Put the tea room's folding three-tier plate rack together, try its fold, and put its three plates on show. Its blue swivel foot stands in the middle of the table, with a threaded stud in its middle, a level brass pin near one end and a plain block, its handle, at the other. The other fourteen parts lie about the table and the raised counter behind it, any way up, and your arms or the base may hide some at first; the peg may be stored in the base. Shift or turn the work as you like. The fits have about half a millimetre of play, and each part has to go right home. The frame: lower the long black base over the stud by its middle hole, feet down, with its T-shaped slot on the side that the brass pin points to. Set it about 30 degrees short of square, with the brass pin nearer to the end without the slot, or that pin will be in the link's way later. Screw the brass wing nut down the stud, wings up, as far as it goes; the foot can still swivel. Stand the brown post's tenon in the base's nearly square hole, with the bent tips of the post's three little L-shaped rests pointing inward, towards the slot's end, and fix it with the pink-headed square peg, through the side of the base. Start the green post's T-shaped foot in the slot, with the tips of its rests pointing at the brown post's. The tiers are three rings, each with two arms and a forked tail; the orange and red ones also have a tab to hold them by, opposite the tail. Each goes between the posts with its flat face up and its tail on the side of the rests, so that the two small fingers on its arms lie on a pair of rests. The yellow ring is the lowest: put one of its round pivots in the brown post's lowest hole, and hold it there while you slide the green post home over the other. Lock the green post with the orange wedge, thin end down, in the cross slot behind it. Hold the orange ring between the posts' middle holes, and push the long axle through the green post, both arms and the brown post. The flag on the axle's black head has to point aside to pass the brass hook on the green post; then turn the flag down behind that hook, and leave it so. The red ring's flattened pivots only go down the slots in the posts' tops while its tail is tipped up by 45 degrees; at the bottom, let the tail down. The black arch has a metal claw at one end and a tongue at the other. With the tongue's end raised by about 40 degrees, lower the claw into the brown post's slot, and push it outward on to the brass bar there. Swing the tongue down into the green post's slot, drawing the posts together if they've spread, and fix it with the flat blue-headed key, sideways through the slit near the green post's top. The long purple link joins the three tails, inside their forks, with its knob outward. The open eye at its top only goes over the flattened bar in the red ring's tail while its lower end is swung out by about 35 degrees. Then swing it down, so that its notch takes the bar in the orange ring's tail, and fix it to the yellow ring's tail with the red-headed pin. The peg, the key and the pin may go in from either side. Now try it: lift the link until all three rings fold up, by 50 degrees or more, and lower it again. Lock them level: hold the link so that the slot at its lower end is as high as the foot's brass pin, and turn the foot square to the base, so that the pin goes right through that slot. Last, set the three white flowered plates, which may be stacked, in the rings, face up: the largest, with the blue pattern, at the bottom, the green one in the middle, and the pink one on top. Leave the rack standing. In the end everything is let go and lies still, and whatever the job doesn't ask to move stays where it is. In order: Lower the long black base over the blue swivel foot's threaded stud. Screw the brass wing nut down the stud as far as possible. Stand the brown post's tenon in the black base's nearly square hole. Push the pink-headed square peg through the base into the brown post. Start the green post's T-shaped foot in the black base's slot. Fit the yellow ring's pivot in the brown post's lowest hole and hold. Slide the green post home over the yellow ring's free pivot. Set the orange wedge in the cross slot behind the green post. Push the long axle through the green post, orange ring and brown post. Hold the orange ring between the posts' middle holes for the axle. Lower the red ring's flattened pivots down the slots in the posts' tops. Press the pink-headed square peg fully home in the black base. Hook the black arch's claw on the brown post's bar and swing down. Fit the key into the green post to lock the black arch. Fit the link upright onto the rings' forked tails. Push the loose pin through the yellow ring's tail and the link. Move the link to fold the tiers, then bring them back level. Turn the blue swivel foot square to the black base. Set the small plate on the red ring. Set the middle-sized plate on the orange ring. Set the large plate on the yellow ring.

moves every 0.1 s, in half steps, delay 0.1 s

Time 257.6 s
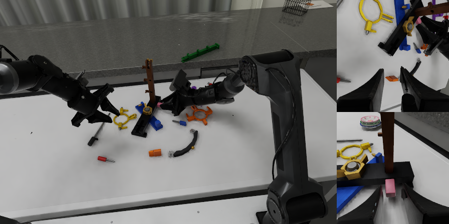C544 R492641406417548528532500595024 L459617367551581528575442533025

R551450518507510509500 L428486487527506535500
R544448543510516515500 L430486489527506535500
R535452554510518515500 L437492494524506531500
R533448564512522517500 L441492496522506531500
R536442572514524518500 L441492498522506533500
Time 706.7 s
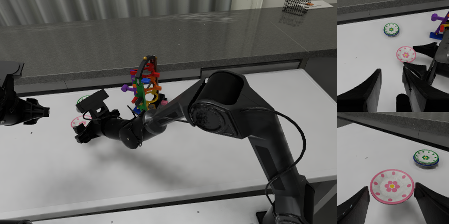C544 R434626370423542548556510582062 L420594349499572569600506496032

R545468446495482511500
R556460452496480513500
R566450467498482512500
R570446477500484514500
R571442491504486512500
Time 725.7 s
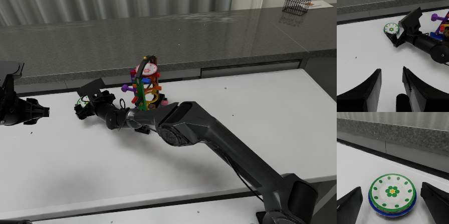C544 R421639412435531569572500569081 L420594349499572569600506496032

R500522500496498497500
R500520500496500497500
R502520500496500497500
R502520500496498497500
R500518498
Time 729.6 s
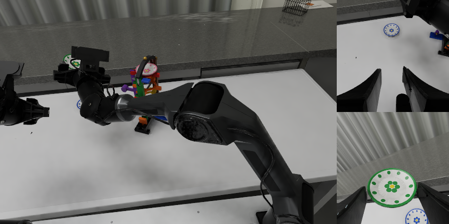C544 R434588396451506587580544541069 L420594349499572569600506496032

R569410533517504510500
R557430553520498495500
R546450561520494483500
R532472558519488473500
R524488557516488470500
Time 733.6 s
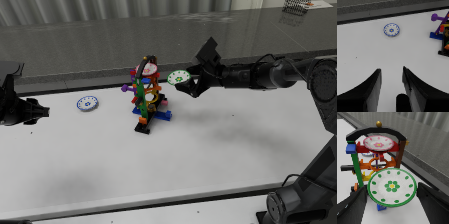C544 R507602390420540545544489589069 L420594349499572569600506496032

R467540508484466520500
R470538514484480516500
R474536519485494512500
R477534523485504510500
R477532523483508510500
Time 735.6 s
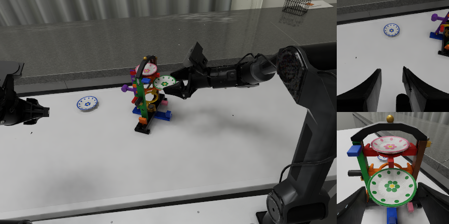C544 R498608393411535529531499595069 L420594349499572569600506496032

hold
hold
R486500502
R475502507
R465502513
R464498521500500502500
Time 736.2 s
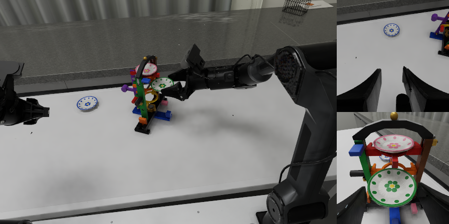C544 R495609393411536528530501595069 L420594349499572569600506496032

R476494519
R478492517
R478492517
R478492515
R486492514
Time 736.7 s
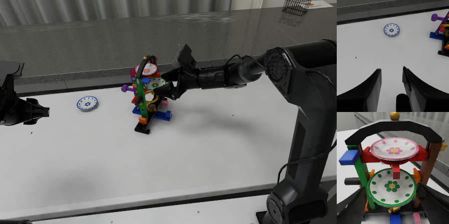C544 R489610395410535527530501596069 L420594349499572569600506496032

R487492512
R486492514
R484492514
R484492514
R485492512
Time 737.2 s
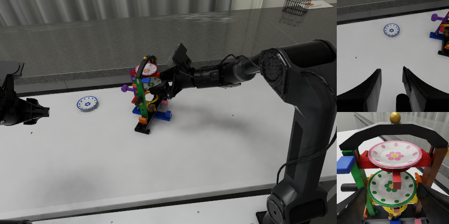C544 R486610396410535527530501595069 L420594349499572569600506496032

R491492511
R497492508
R499494508
R499494508
R499492508
R501494506
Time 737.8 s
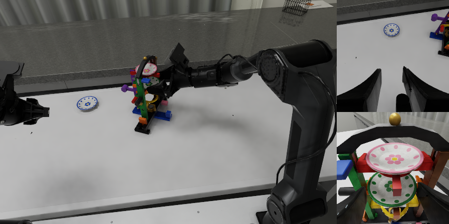C544 R485610397411535528530501595069 L420594349499572569600506496032

R501494504
R500494502
R500494500
hold
hold
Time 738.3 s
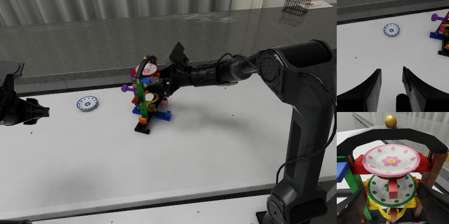C544 R485609398411535529531501595069 L420594349499572569600506496032

hold
R500502500
R498504500
R496508501
R496510501
R496508501
R496504501
R498504500
hold
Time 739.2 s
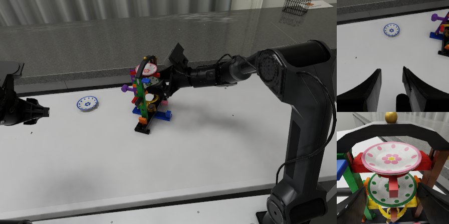C544 R485610398411535528531501595069 L420594349499572569600506496032

hold
hold
hold
hold
hold
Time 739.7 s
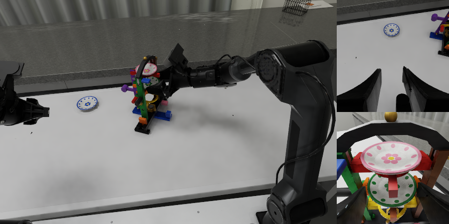C544 R485611398411535529531501595069 L420594349499572569600506496032

R500500498500500502514
R500500498500500502509
hold
R499502496
R499502496
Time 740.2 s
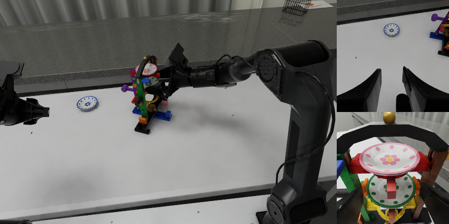C544 R485610399411534529531500595078 L420594349499572569600506496032

R499502496
hold
hold
hold
R516498496
R531498494
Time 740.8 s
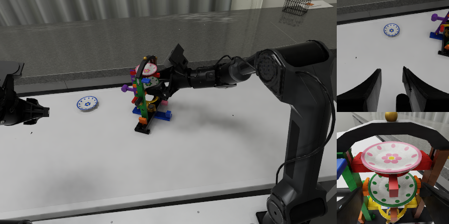C544 R485611398410534528531501595078 L420594349499572569600506496032

R543494488
R555488489504502498500
R554476467498502496500
R554470447489502495500
R537478455489502495500
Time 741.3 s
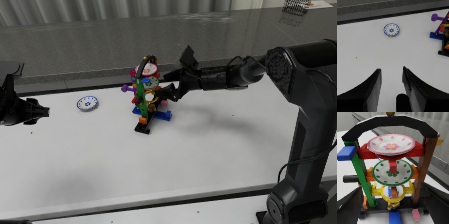C544 R494609392411536528532504595078 L420594349499572569600506496032

R526480448483504496500
R522484437477508493500
R518490449479508495500
R510480456485512496500
R503470459490516499500
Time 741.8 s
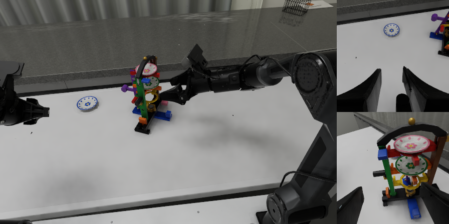C544 R497604381412539526534514593078 L420594349499572569600506496032

R485450478503518506500
R472436502516518512500
R465428527524518517500
R465426539529518518500
R465424545531520518500
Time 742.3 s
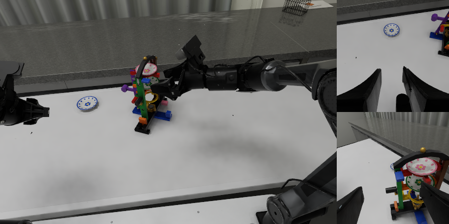C544 R490590377411528536540509591078 L420594349499572569600506496032

R466418547532520516500
R466420547532520516500
R465424545530520514500
R465432543528522513500
R465440543526522511500
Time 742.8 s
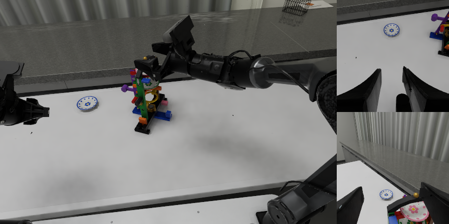C544 R483575384414509550549496587078 L420594349499572569600506496032

R463444541523524509500
R461446539523524507500
R456452534521524503500
R454456530518522502500
R441468524512522498500
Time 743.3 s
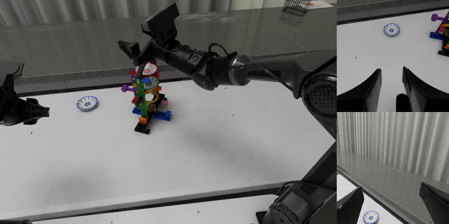C544 R475566391423496564564488576078 L420594349499572569600506496032

R430476519509522495500
R420494508503518490500
R417506501500512486500
R427508495500508488500
R430510491500502488500
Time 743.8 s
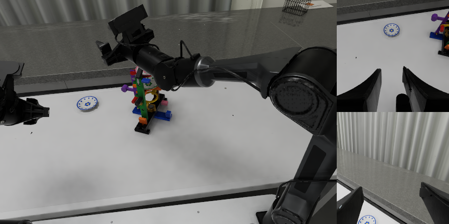C544 R461569394433503574573486567078 L420594349499572569600506496032

R430512487500498488500
R426514485500496486500
R444500487505494489500
R446504487505494491500
R442508487503492492500
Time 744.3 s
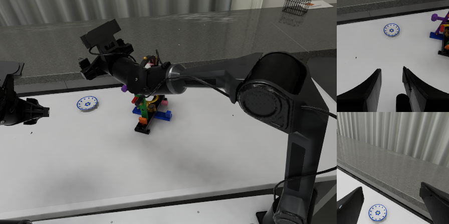C544 R448580392434516574572487568078 L420594349499572569600506496032

R436516488501490492500
R448504489505490491500
R451508494503490494500
R452512500503492496500
R446520503501490496500
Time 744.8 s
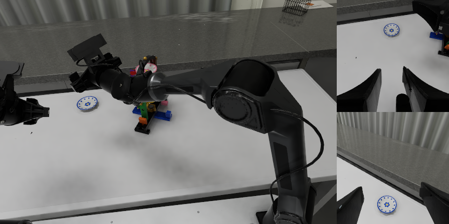C544 R438591392434525571571489570078 L420594349499572569600506496032

R458506499505490495500
R465506509506492497500
R470508518504494499500
R469516526502494500500
R474502519504492499500
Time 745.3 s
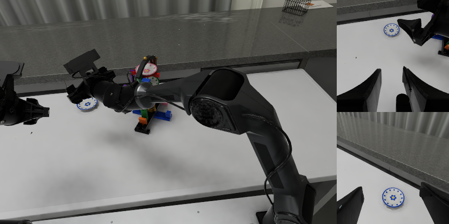C544 R431605394435533569571492570078 L420594349499572569600506496032

R481504525504494501500
R482506531504496501500
R480512535504496501500
R483496526508494501500
R485498526506494501500
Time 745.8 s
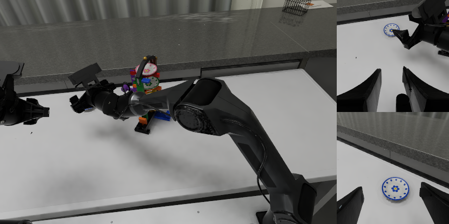C544 R429623399438541567572498569078 L420594349499572569600506496032

R485500528506494501500
R484502530506494503500
R485494526508494501500
R487484522508494503500
R488474518510494503500
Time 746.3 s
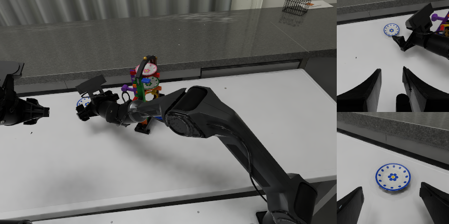C544 R428636403439545565574501568078 L420594349499572569600506496032

R488466516513494504500
R488460516513492504500
R488454516515492504500
R488446518515492504500
R488444518517492504500
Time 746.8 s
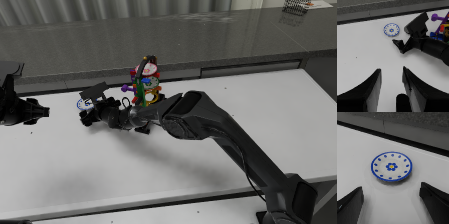C544 R428643404440547564574503567078 L420594349499572569600506496032

R488444516517494504500
R488444516515494504500
R488442516515494504500
R488436516517494504500
R488434514517494504500
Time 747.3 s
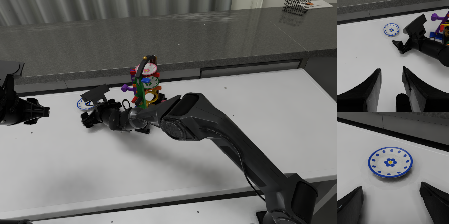C544 R428646404440548564574503567078 L420594349499572569600506496032

R490432513517494504500
R490432513515494504500
R490434513515494504500
R490434513517492504500
R491440509514494502500
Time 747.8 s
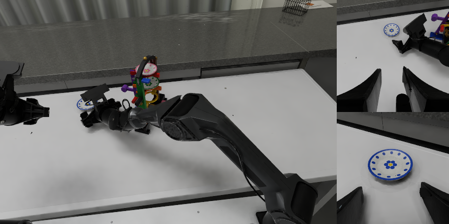C544 R428644405439546565574502567078 L420594349499572569600506496032

R493450505510494503500
R494460503506496503500
R496476501
R498492500
hold
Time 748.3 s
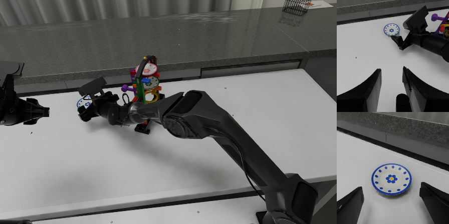C544 R426638406437542565572500570078 L420594349499572569600506496032

hold
hold
R493512509500500500510
R486518518500500500510
R483526522500500500505
R486538520
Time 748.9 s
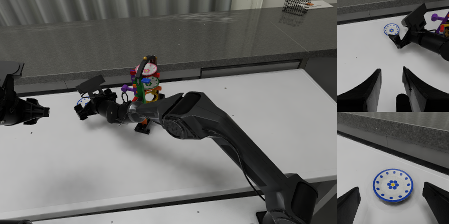C544 R424637409436540565572501570087 L420594349499572569600506496032

R492540513
R493534509
R493528509
R493526509
R493526509
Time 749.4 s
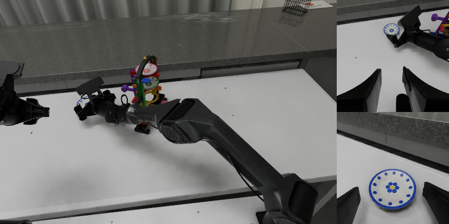C544 R422640411436540566572500570087 L420594349499572569600506496032

R493528509
R497526504
R498522500496498497500
R499518496496498497500
R499516496
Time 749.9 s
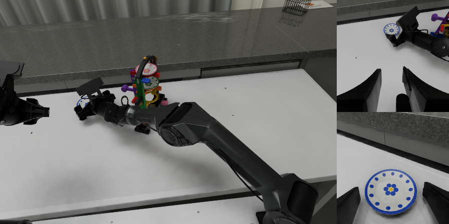C544 R421642413437541566572500569087 L420594349499572569600506496032

R498516496
R497516494
R499514496
R499510496
R500506498
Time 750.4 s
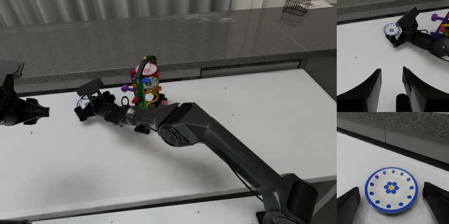C544 R421643413436542565572500570087 L420594349499572569600506496032

R500504498
hold
hold
hold
R500502500500500500494
R500502500500500500494
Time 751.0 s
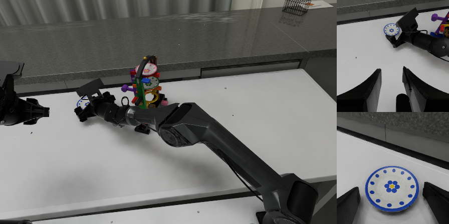C544 R421644413436542565571500570086 L420594349499572569600506496032

R500500500500500500488
R500500500500498500488
R500500500500498500488
R500500500500500500488
R502500500500500500494
